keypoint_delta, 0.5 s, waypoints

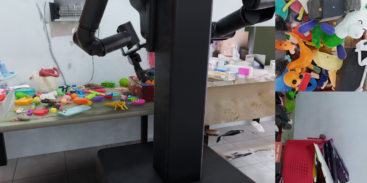R 226 119 1456, -43 28 86, 90 1 44, 82. L 30 309 1428, 36 93 12, 32 0 -95, 17. Camera 405, 0 26 97, 100 0 0

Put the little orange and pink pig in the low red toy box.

L501503501496500513505500487
